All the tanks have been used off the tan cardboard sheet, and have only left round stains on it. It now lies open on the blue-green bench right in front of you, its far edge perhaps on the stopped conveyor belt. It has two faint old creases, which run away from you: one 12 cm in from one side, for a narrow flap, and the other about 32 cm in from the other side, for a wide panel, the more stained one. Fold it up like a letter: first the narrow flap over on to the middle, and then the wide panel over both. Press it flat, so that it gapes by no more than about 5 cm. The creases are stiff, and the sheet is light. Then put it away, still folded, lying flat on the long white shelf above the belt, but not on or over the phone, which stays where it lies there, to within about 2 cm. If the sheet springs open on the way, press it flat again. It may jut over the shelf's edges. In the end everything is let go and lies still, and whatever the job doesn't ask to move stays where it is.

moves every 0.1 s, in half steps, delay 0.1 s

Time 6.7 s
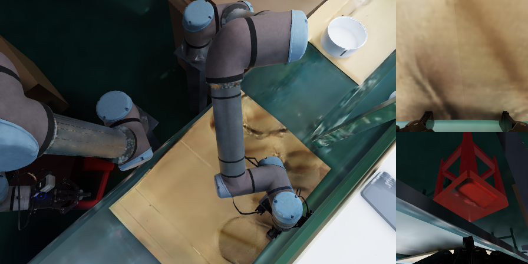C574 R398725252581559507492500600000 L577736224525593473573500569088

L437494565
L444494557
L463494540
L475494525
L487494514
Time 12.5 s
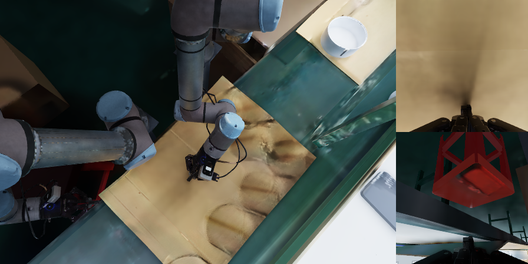C574 R405730245589544511488500599000 L490731265454574450573499432000

L499506503
L499506503
L499506503
L499504503
L499504503
L501504502
L499504503
L499504503
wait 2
R512500505
R524500512
R539500518
R551500523
R554500525
R553500524
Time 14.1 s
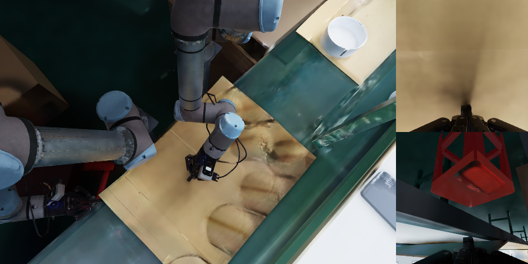C574 R409730247589544511488500599000 L490731265454574450573499432000

R542500518
R529500512
R517500507
R512500505
R500500500 L500500500
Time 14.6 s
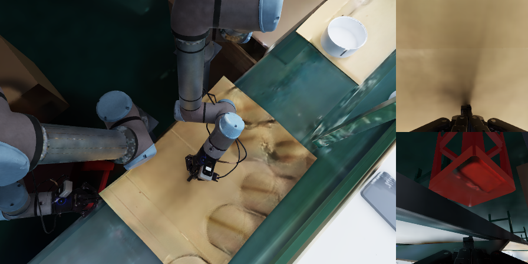C574 R414731249589544510488500599000 L490731265454574450573499432000

R500500500
R490500494 L500498500
R490500494 L499496498
R491500496 L501494497
R495500498 L501494497
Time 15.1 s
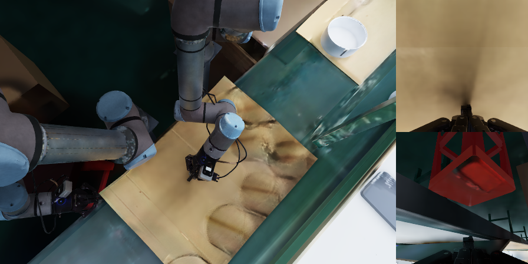C574 R413731249589544511488500599000 L490731265454574451573500432000

L499494498
L499494498
L499494498
L499496498
hold
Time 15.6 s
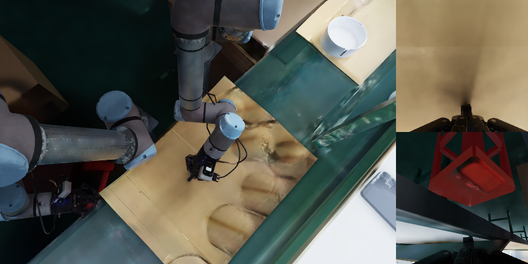C574 R413731249589544511488500599000 L490731265454574451573500432000

hold
hold
hold
hold
L500502500
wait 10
L500504500
L500506500
L500506500
L500504500
hold
hold
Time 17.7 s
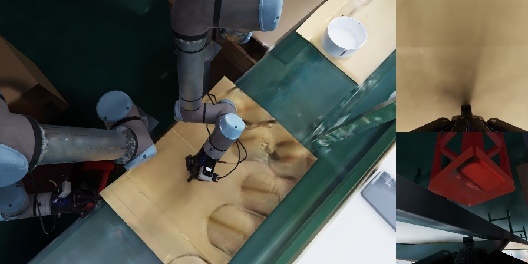C574 R413731249589544511488500599000 L490731265454574451573500432000

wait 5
L501504502
L501504502
L501504502
L501504502
L501504502
L501504502
L501504502
L501504502
L501504502
R507486505 L501504502
R513474511500498500500 L501504502
R528450523499490503500 L501504502
R543432534500484504500 L501504502
R568422545496470514500 L501504502
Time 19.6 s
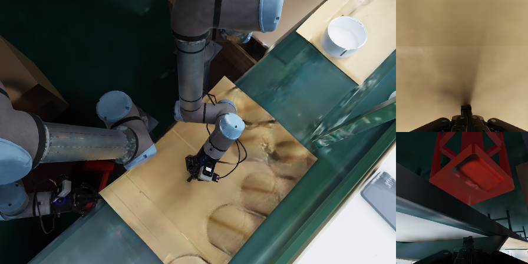C574 R415727251589545512486500599000 L490731265454574450573500432000

R587418553495460521500 L501504502
R608430553491454530500 L501504502
R623442552488452533500 L501504502
R636462547487456534500 L499504503
R641478542487462534500 L499504503
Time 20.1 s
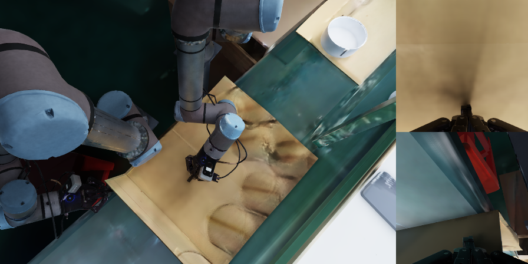C574 R427717257579555527468501595000 L490731265454574450573499432000

R644502543487470530500 L499504503
R642520544487478527500 L499504503
R634544551491484521500 L499504503
R623560556492490515500 L499504503
R599566554496494509500 L499504503
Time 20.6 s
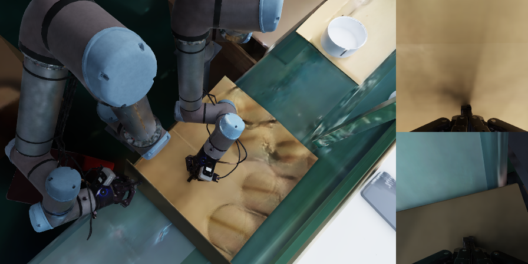C574 R448717263565568534454500589000 L490731265454574450573499432000

R577566550498496505500 L499504503
R551548536 L499504503
R531532524 L499504503
R517518514 L499504503
R508508507 L499504503
